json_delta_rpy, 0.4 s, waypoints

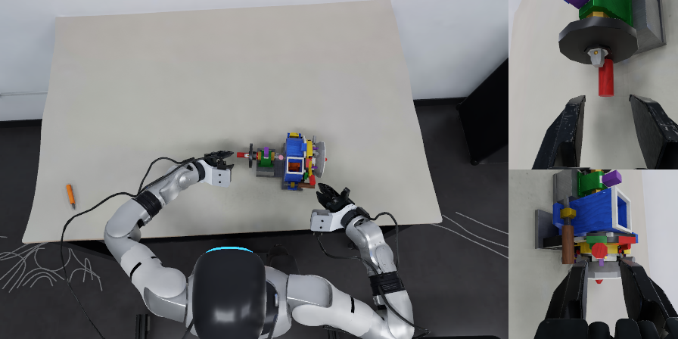R 254 -202 151, 75 47 -48, 56 -6 82, 24. L 367 31 81, 48 -69 -54, -72 4 -69, 33. Camera -10 -36 1051, 34 0 -94, -1 -100 -1

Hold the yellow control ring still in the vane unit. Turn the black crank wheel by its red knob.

{"right": {"position": {"x": 7.4, "y": 0.5, "z": -7.1}, "rotation": {"roll": -0.8, "pitch": -0.1, "yaw": -0.7}, "grip": 0.29}, "left": {"position": {"x": 6.5, "y": 2.5, "z": -8.9}, "rotation": {"roll": 1.7, "pitch": -1.2, "yaw": 0.0}, "grip": 0.42}}
